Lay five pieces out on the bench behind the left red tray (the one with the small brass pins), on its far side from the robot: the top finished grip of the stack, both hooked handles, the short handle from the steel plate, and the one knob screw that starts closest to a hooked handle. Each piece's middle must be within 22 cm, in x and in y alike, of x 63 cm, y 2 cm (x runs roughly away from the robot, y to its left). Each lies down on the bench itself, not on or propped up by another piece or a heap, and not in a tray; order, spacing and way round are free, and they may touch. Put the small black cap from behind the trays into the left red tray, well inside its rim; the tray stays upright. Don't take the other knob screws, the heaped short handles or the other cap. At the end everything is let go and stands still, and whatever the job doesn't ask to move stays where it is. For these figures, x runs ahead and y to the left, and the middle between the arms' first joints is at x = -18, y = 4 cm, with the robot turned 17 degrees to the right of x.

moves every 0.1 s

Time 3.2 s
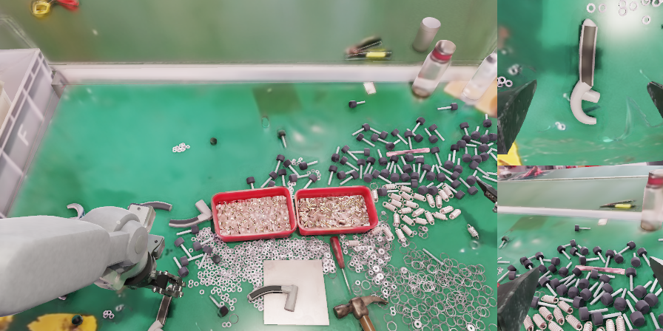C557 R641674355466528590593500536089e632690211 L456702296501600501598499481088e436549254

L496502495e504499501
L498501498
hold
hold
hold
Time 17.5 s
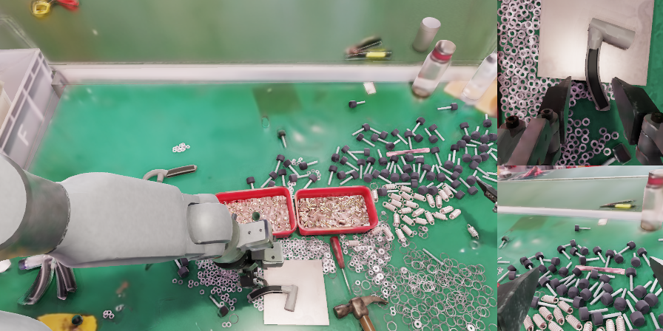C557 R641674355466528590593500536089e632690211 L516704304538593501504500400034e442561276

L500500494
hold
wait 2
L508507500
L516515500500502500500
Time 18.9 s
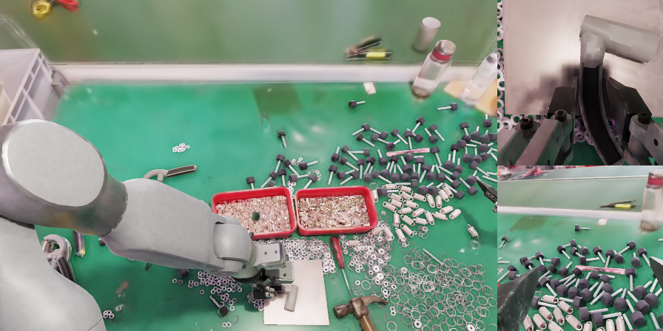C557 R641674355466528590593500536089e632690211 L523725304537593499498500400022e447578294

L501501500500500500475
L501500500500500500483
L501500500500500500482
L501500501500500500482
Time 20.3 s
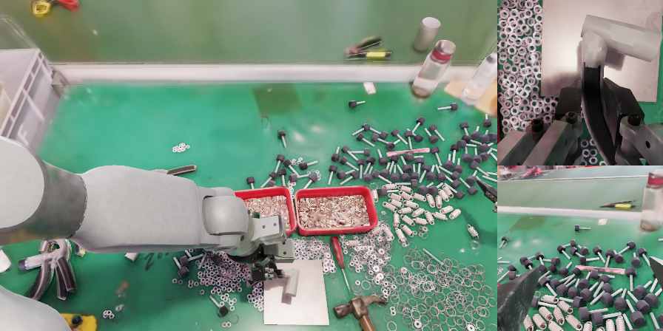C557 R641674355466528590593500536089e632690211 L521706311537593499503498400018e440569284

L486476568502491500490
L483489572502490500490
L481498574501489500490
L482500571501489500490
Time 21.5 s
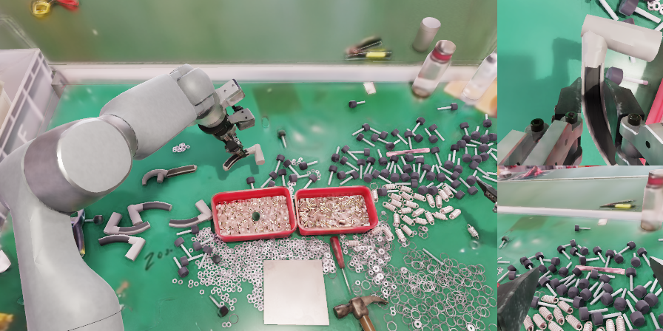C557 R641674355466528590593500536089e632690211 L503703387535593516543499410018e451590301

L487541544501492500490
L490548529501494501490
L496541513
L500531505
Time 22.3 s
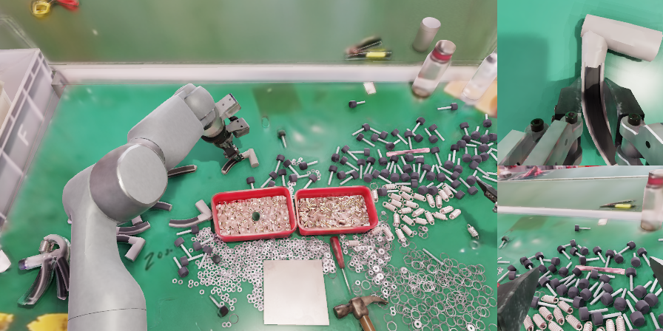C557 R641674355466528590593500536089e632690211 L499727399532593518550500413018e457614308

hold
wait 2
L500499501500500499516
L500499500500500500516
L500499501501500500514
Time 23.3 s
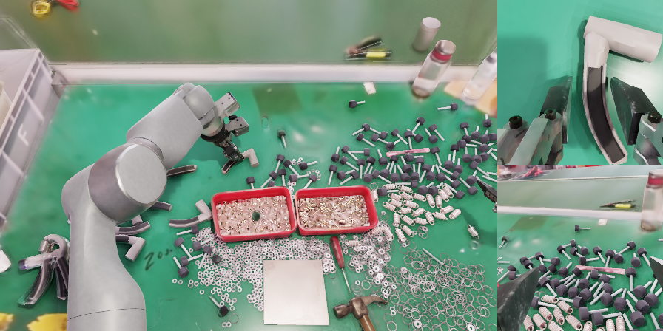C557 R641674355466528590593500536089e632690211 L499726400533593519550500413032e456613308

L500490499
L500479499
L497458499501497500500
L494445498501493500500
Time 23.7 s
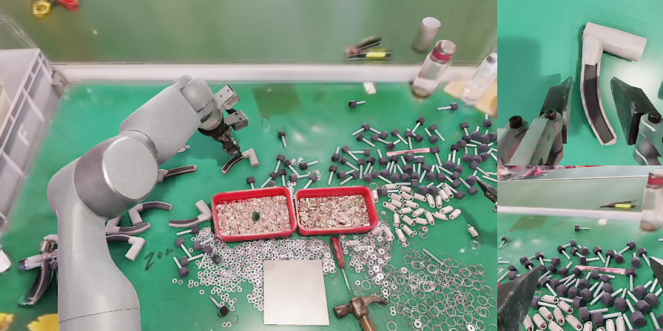C557 R641674355466528590593500536089e632690211 L498716399532593520553500415032e453606306

L483441487501489499500
L473445477502487499500
L458465463501485500511
L454481456500484500511e461454460
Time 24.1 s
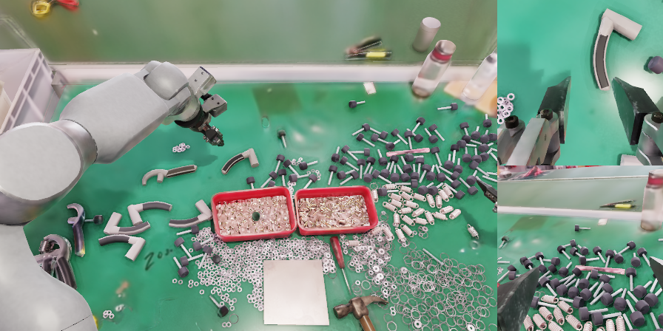C557 R641674355466528590593500536089e632690211 L484697391527592529570502429038e437587294

L452496451499482500518e468460460
L446501452500480501513
L445502452501479501518
L448502452501479500513e473476458
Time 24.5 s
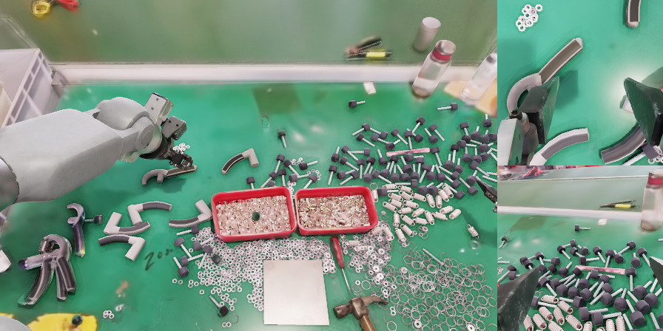C557 R641674355466528590593500536089e632690211 L462697374517591537588503454057e422576277

L451501453500479500518e483475460
L445501454500477502513
L444501454501477501514
L448501454501478501508
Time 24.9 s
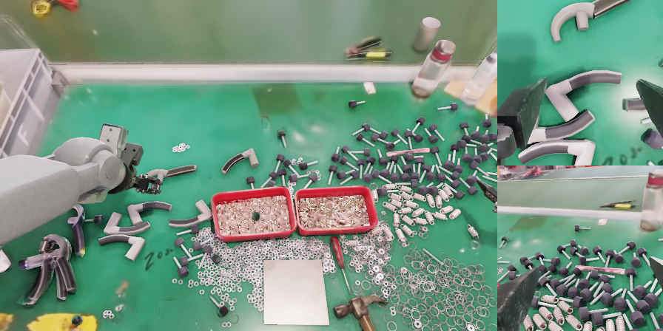C557 R641674355466528590593500536089e632690211 L442697359504591542598505481073e415570263

L448500455501478501505e486489460
L448500456501478501500e490489462
L445500456500479501500
L446501456500480500500
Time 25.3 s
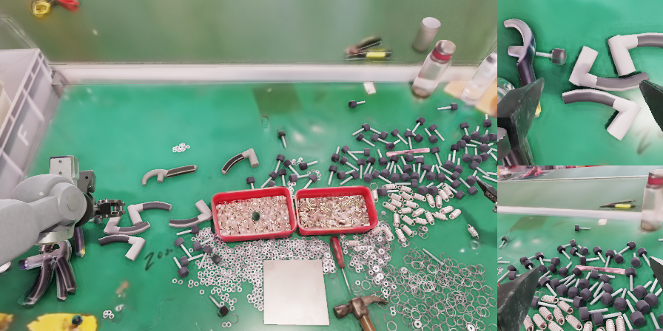C557 R641674355466528590593500536089e632690211 L417697340487590541599507516078e408567246

L445500458501481501500
L445500457501483501500
L451500461500486501500
L456500465500488500500
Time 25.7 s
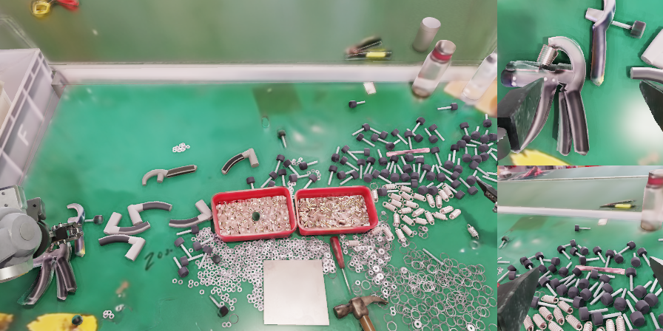C557 R641674355466528590593500536089e632690211 L396697324477590537593508537078e406565232

L468499476501492500500
L476499483500495501500
L489499492
L496499498
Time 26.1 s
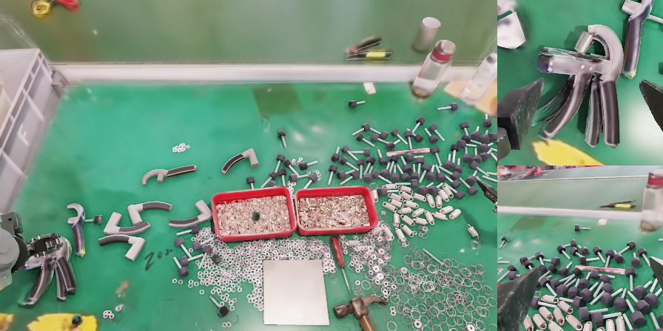C557 R641674355466528590593500536089e632690211 L389697318475590536590508543078e407564228

hold
hold
L500509500
L502519499501501500500
L503534498
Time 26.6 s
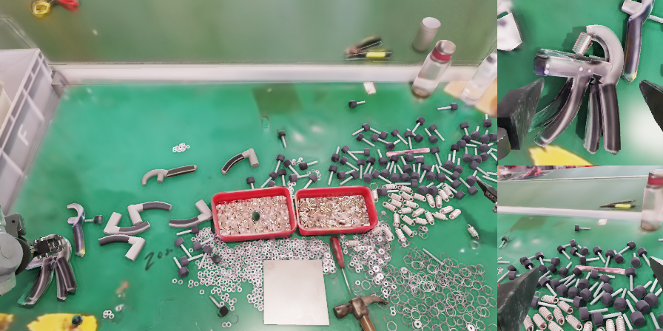C557 R641674355466528590593500536089e632690211 L389702318475589538590508542078e404567230

L503544497499502499500
L503540497
L500529500
L499517501
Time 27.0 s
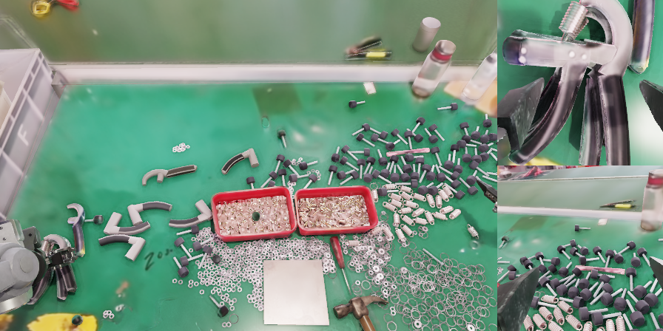C557 R641674355466528590593500536089e632690211 L390715317476590537591507541078e399576235

L499512500
L499505501501500501460
L499502501501500501460
L500501500500500500460
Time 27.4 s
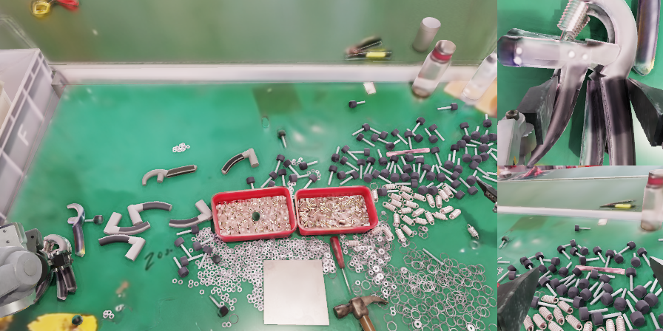C557 R641674355466528590593500536089e632690211 L389717318475589538591508541057e397578236

L501501499500500500460
L501501499500500500460
L501501500500500500460
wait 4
L500490499
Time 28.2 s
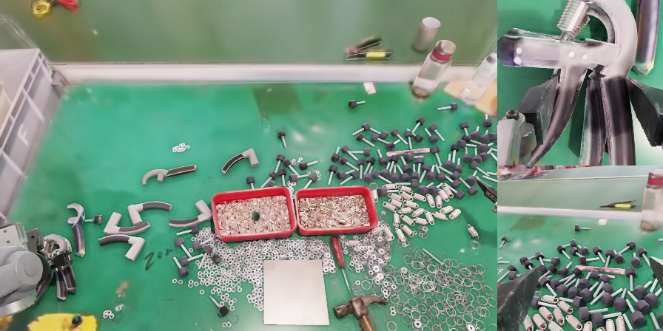C557 R641674355466528590593500536089e632690211 L390717318475589537591508541057e398577236

L500479499
L511473514500502500490
L523475527500504500490
L539483542501508499490
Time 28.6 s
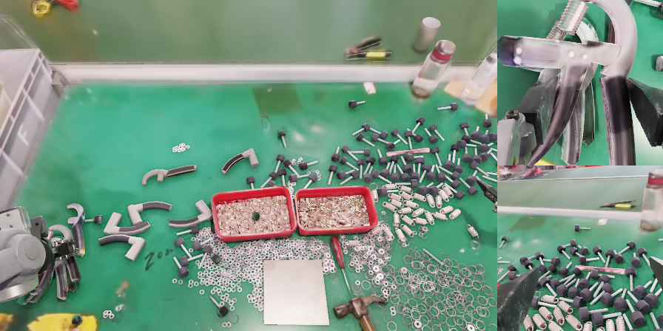C557 R641674355466528590593500536089e632690211 L396709323478590537593508537057e400574237

L546490549501510499490
L550495552501512499490
L550498552500514499490
L550498553500515499490
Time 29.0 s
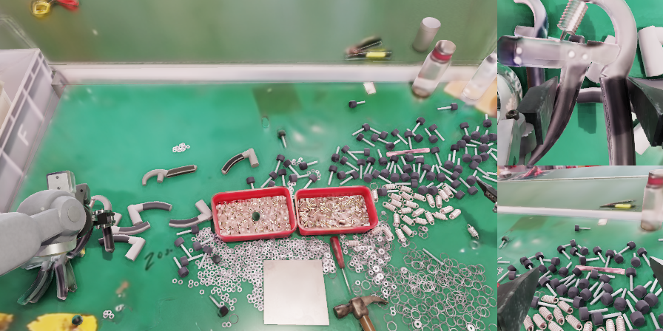C557 R641674355466528590593500536089e632690211 L414708340485591540597506523057e402576249

L549498553500516499490
L549498552500517499490
L548498553500517499490
L548498553499517499490
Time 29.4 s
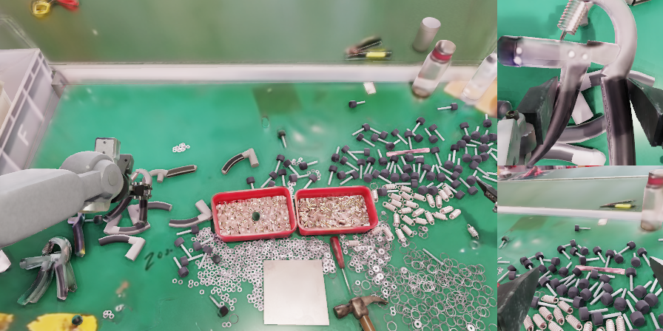C557 R641674355466528590593500536089e632690211 L437708362498592540600504496057e414578270

L548498554500517499490
L547497554500516499490e542505543
L547498553500516499490e547507543
L546497555500515500490
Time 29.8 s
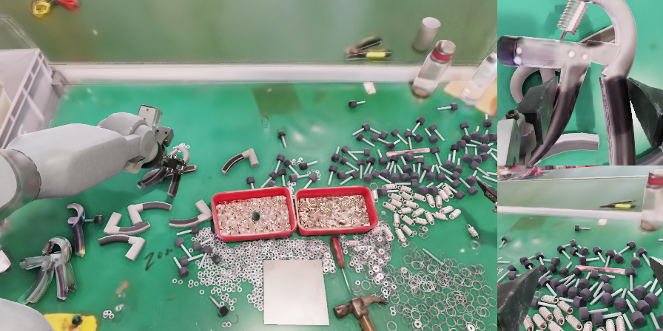C557 R641674355466528590593500536089e632690211 L457708381510592537596501472057e430581287

L546497555500514500490
L547502555500513499490
L547506555501512499490e552533536
L536522545501509500490e546540531
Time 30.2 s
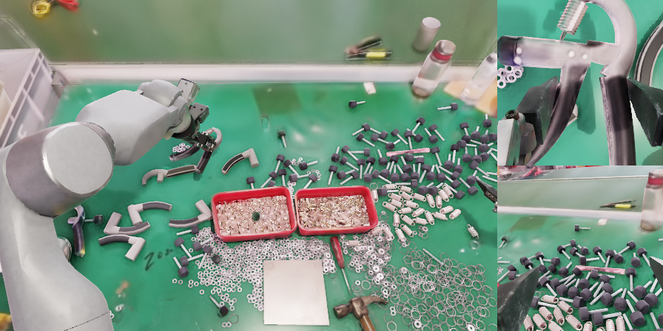C557 R641674355466528590593500536089e632690211 L477711400518593533589499454057e447592300

L525533536501507501490
L509535519500503500490
L503528510
L500516506
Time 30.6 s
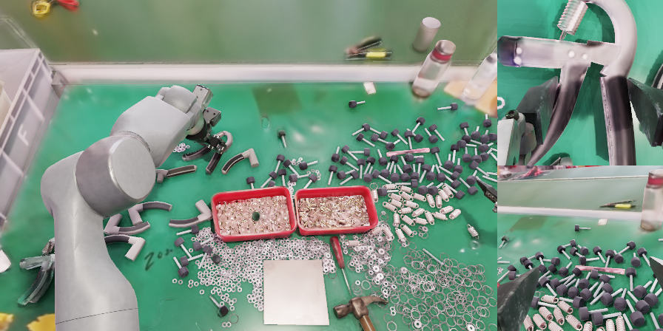C557 R641674355466528590593500536089e632690211 L481724406519593532587499451057e455605307

L501510504
L502503503
L501500502
hold
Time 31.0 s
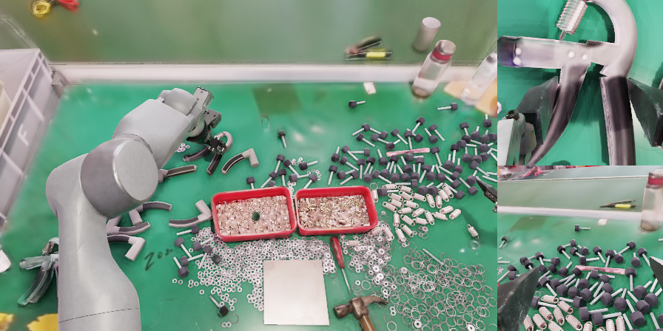C557 R641674355466528590593500536089e632690211 L481726406519593532587499451057e455607307

hold
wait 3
L501499501501501501516
L501499501500500501516
L501500499500500500514
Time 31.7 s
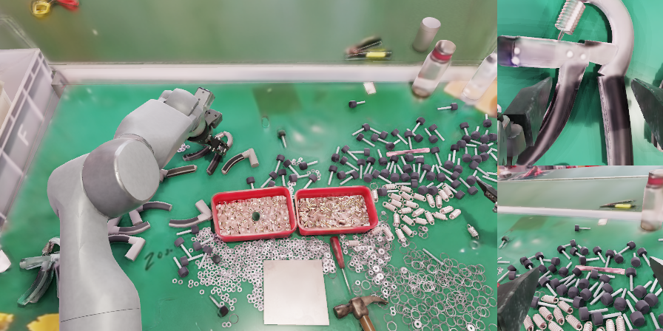C557 R641674355466528590593500536089e632690211 L482726407519593532587500450066e456607307

L500499500500500500506
hold
hold
hold
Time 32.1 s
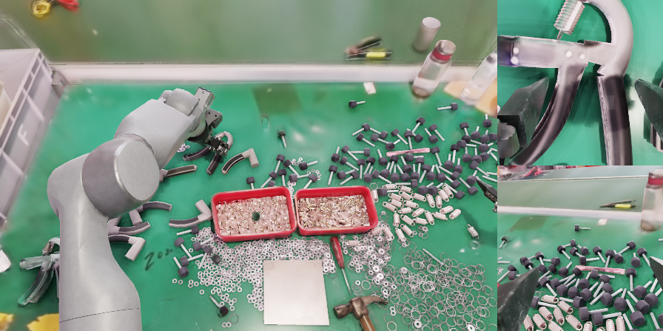C557 R641674355466528590593500536089e632690211 L482726407519593532587500450071e455606307

hold
L500488501
L500477500
L492460495501498500500
L483452488500495500500
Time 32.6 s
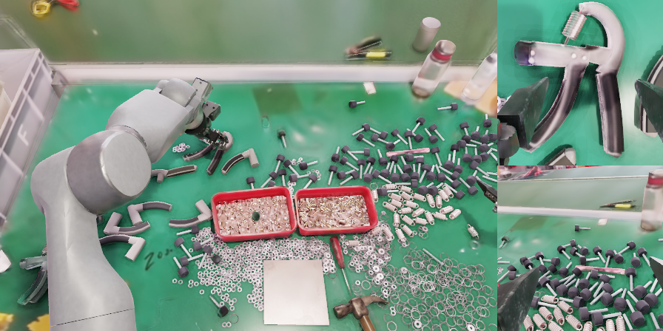C557 R641674355466528590593500536089e632690211 L480715406518593533588500452071e453599304

L466460475500491499494
L454473464500488499494
L444492453498486500485e468461469
L445500451498485500488e475467471
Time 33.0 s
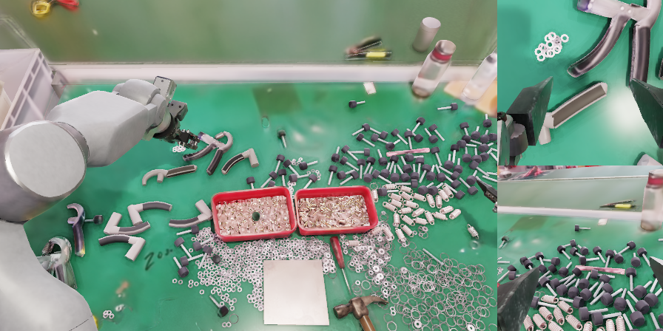C557 R641674355466528590593500536089e632690211 L463704395513592536594499467064e441584295

L443503452499484501481
L441503452499483500487
L444503452499483500483
L444502454499482500489e474484468
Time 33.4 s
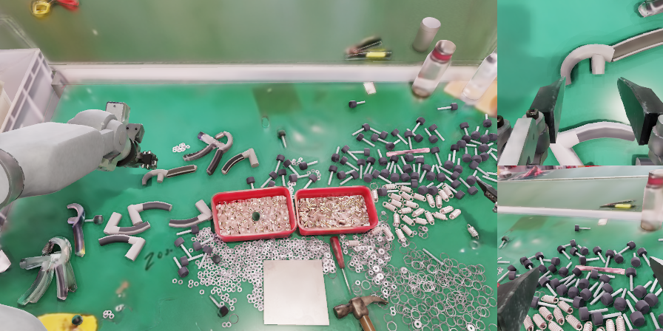C557 R641674355466528590593500536089e632690211 L436705376502592538600500494042e427574280

L444502454499482499493e474487467
L443502454499483500500
L442502455499484500500
L444501456500485500500
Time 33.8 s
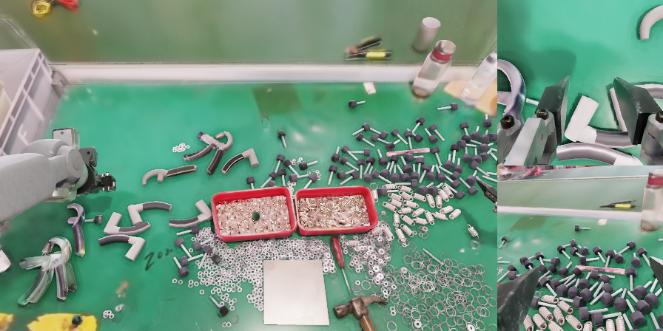C557 R641674355466528590593500536089e632690211 L416705361494593537599500515037e419571269

L448501460500488500500e471501462
L454501463500490499500e474503464
L467500474500494499500
L476500481500496500500
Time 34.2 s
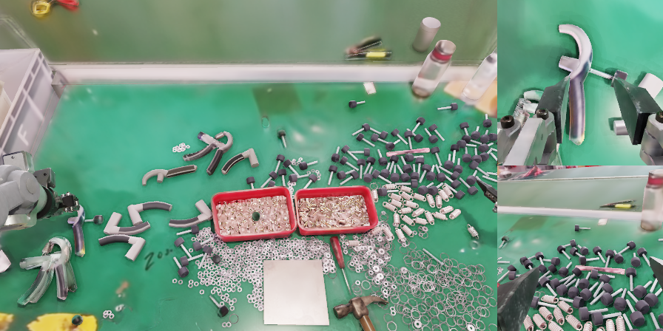C557 R641674355466528590593500536089e632690211 L396705346489592537596500529037e409571256

L490500491
L497501496
hold
hold
L501511499
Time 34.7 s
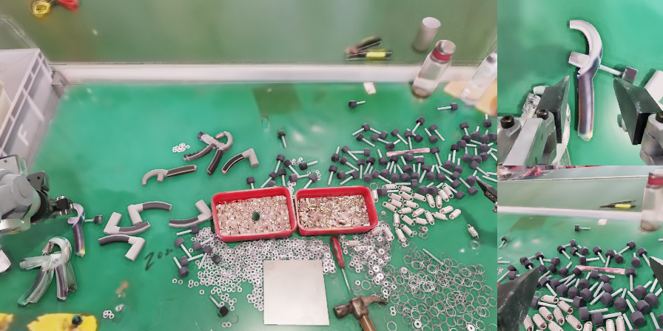C557 R641674355466528590593500536089e632690211 L394705345488592537595500530037e408572255

L502521499
L502537496
L501545497
L500541497
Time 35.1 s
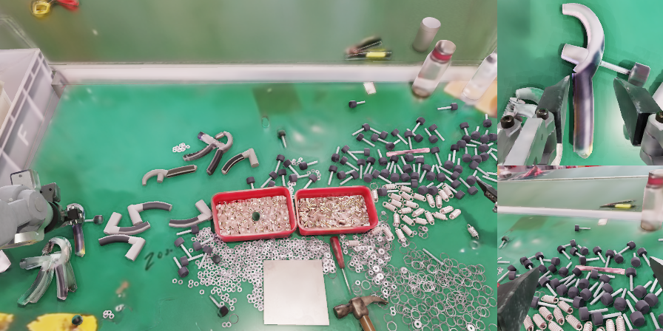C557 R641674355466528590593500536089e632690211 L395719344489592537595499530037e406578260

L499532498
L499519500
L499513499
L499506500499501500462e496507500
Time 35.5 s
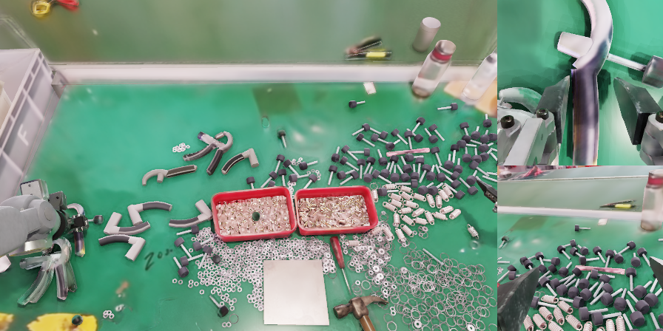C557 R641674355466528590593500536089e632690211 L395726344489593536595500530032e405583263

L499503500499500500462e496505498
L499500501500500500473
L500500501500500500480
L499501500500500500480
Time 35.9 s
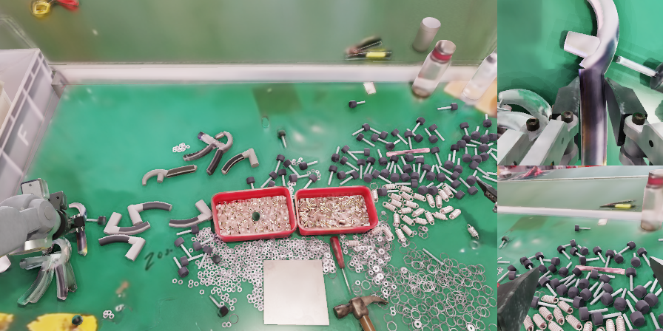C557 R641674355466528590593500536089e632690211 L395726344489593536596500530021e404584263

L499501500500500500480
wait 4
L500490500
L500479500
L505463510501502500490
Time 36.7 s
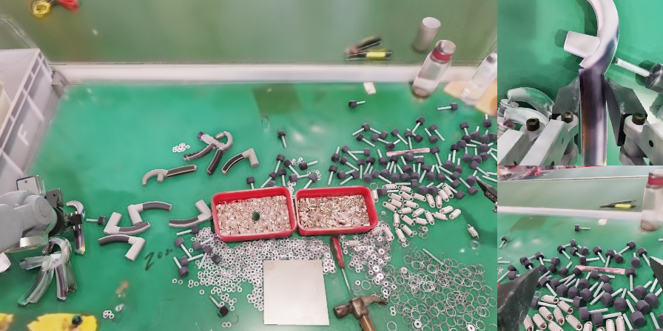C557 R641674355466528590593500536089e632690211 L395722344489593535596500529021e405581261

L510454518501504500490
L520460538501508500490
L527471552501510500490
L532485561501512501490
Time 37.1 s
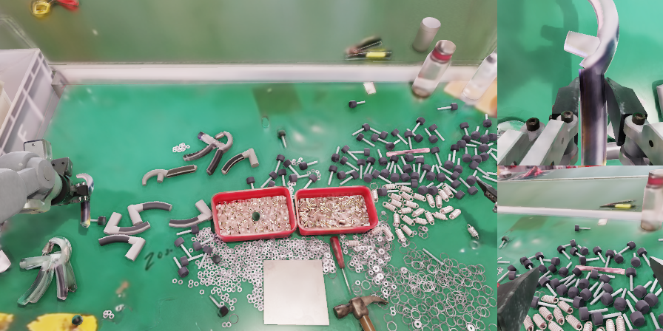C557 R641674355466528590593500536089e632690211 L404708359494593537598499518021e411577266

L532494562501513501490
L532499562500515501490
L531499562500515501490e537518548
L530499564501514500490e542521548
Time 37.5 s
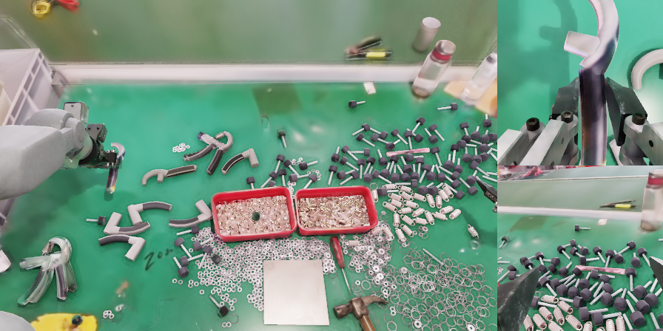C557 R641674355466528590593500536089e632690211 L418708383502593537600499497021e423584284

L529499564501514501490
L527505562501513502490
L528511562501512501490
L522525550501509501490
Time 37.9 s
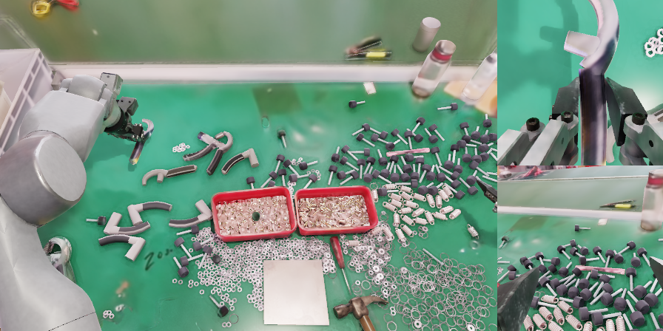C557 R641674355466528590593500536089e632690211 L430710403509593535598499480021e437597299

L513536539502506501490e529565526
L504536519501503501490e519549515
L497530507
L497516503
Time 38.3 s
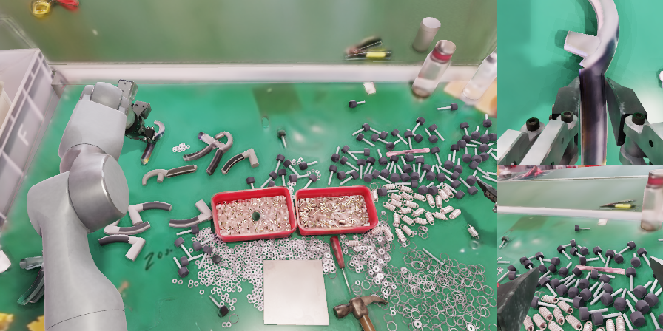C557 R641674355466528590593500536089e632690211 L434724413510593536597500474021e445616306

L499510502
L501505502
L502501502
L502499501
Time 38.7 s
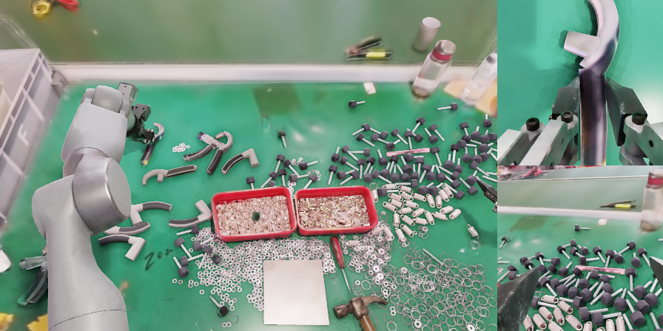C557 R641674355466528590593500536089e632690211 L433726413509593536597500475021e445619306

L502499501
L502500501
hold
hold
hold
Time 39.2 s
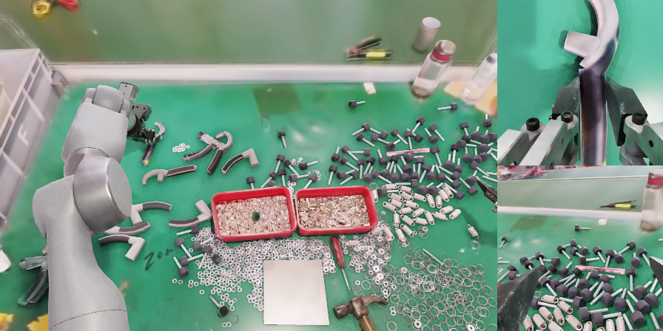C557 R641674355466528590593500536089e632690211 L433726413509593536597500474021e445619306

hold
L500500500500500500516
L500500500500500500516
L500500500500500500514
L500500500500500500505
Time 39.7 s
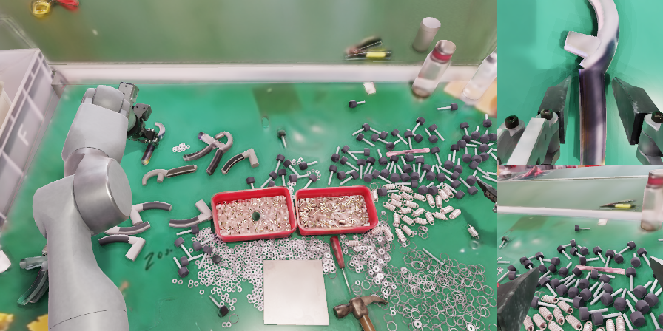C557 R641674355466528590593500536089e632690211 L433726413509593536597500474035e445619306

hold
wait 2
L500489500
L500478500
L496460493500506500500
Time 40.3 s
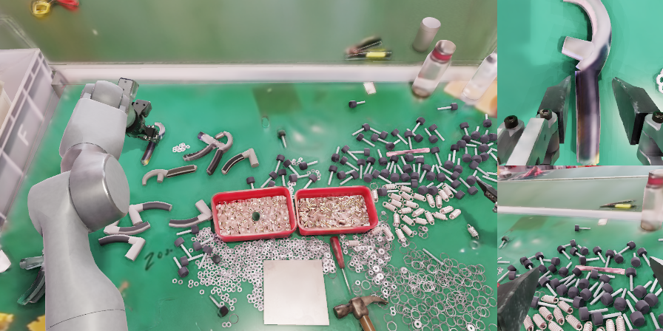C557 R641674355466528590593500536089e632690211 L434721413511593536596500472035e444614305

L491449484500512500500
L478456465500520500500
L472470449500526500500
L469489438498528500507
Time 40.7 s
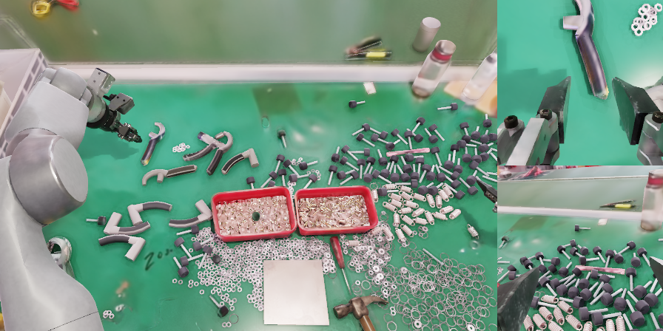C557 R641674355466528590593500536089e632690211 L426705399521592532583501443036e437597298

L471498438498529500507e479479482
L473501442499530500507e482487485
L471501443499530500500
L469501442499529500500
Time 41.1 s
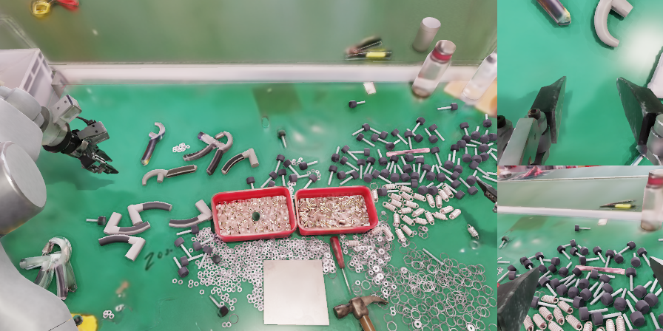C557 R641674355466528590593500536089e632690211 L417705379532592521554500416043e429592293

L469500441500529500500
L472500444500525500500
L474500448499520500500
L482500462499512500500
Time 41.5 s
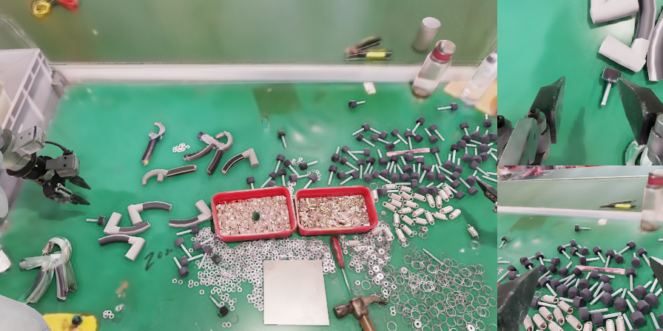C557 R641674355466528590593500536089e632690211 L405705355537593507518500402043e421589286

L487499474500507500500
L494499486500503500500e488497488
L498500495e490500492
L502499501
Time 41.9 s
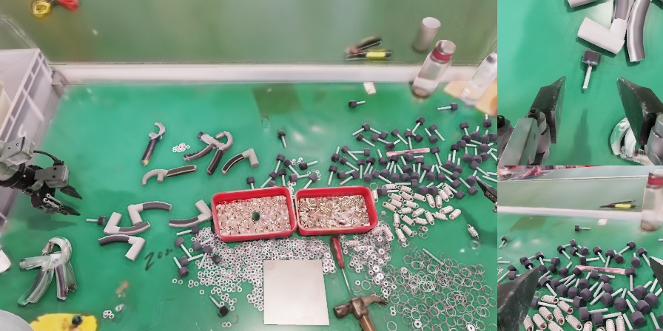C557 R641674355466528590593500536089e632690211 L402705350537593505514500401043e418588282

hold
hold
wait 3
L508508499500503500500
L516516498500507500500
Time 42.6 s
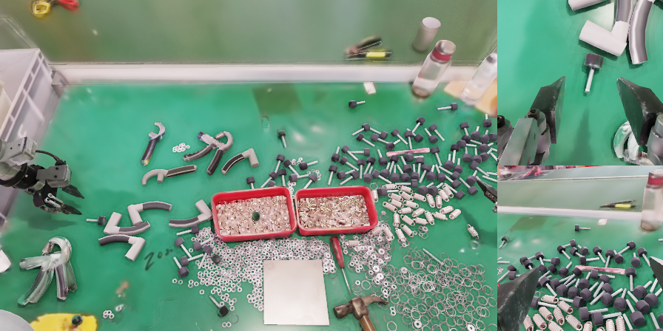C557 R641674355466528590593500536089e632690211 L403706350537593505513501401043e418588282

L519533496499513499500
L516545495499518499500e496534513
L508543496499513500500e490534507
L504532502501505499500
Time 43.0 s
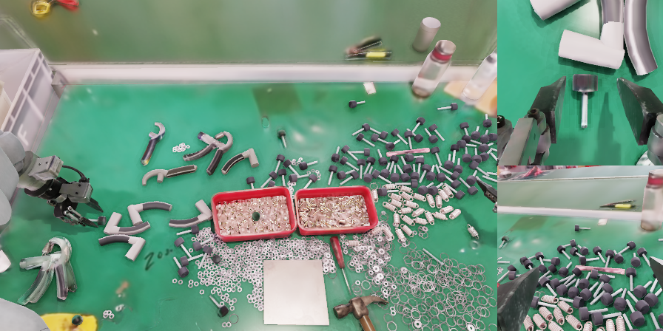C557 R641674355466528590593500536089e632690211 L409722348538593497493499400043e417598287

L500520503
L499514500
L499507500500500500460e492508496
L499503501500500500460e492505494
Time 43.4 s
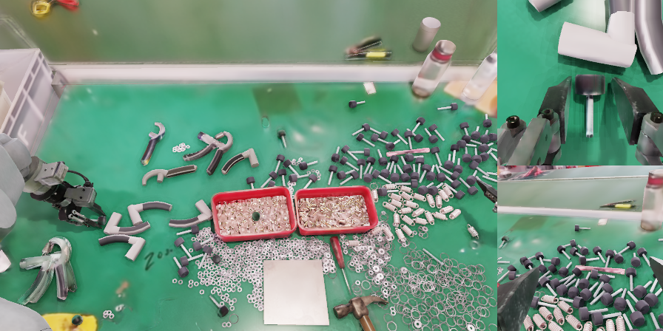C557 R641674355466528590593500536089e632690211 L409726349537593497491500400034e416602288

L500500502500499500466
L500500501500500500478
L500500500500500500478
L500500500500500500478
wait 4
L500489499
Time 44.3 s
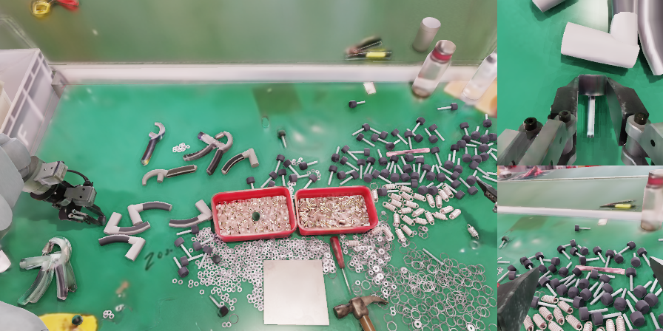C557 R641674355466528590593500536089e632690211 L410726349538592497492500400022e415602286

L500478499
L506458504500501500490
L511446507500502500490e494472482
L531449517501503500490e501474488
